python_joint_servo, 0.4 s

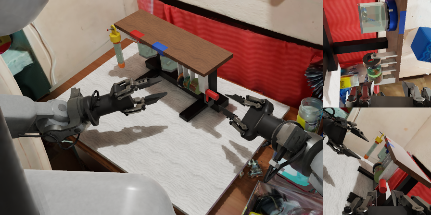R joints 67 -23 -119 125 25 9 -15, 460 -212 167, 75 62 -21, 61 -53 60, 28. L joints 159 49 -89 -87 -151 15 49, 506 -55 171, 25 -96 16, -14 13 98, 53. Camera -123 -199 736, 69 16 -70, 12 -99 -12
right.servo_j([1.171, -0.406, -2.077, 2.174, 0.439, 0.149, -0.265])
right.gripper.move(0.028)
left.servo_j([2.771, 0.848, -1.550, -1.517, -2.639, 0.263, 0.857])
left.gripper.move(0.053)

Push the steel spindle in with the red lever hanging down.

finish()
